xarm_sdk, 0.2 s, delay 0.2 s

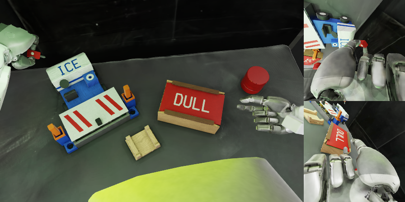R 432 -272 133, 42 91 -4, 8 1 100, 26, tips -47 -76 198, -44 -110 198, -25 -78 96, -5 -80 91, 14 -87 81. L 673 328 192, 38 12 -92, 92 -16 36, 18, tips -45 80 194, -44 108 194, -26 76 99, -5 79 94, 13 84 83. Camera 167 43 784, 44 -7 -90, -16 -99 0
right.set_servo_cartesian([431.6, -272.4, 133.4, 92.6, -4.0, 155.2])
right.set_gripper_position(236)
right.move_thumb(-46.8, -76.2, 198.3)
right.move_index(-44.2, -110.3, 197.6)
right.move_middle(-24.8, -77.7, 96.2)
right.move_ring(-4.6, -80.4, 90.7)
right.move_little(13.6, -87.0, 81.5)
left.set_servo_cartesian([673.1, 328.4, 192.1, 158.6, -9.9, 84.2])
left.set_gripper_position(162)
left.move_thumb(-44.6, 80.4, 194.0)
left.move_index(-43.9, 107.7, 194.0)
left.move_middle(-26.3, 76.5, 98.7)
left.move_ring(-5.3, 79.1, 93.7)
left.move_little(13.4, 84.4, 83.3)

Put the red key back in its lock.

right.set_servo_cartesian([431.7, -272.5, 133.3, 92.6, -4.0, 155.2])
right.set_gripper_position(245)
right.move_thumb(-46.9, -76.5, 198.3)
right.move_index(-44.1, -109.9, 197.5)
right.move_ring(-4.7, -80.5, 90.6)
left.set_servo_cartesian([682.2, 239.2, 193.0, 156.5, -18.1, 73.9])
left.set_gripper_position(0)
left.move_ring(-5.2, 79.0, 93.8)
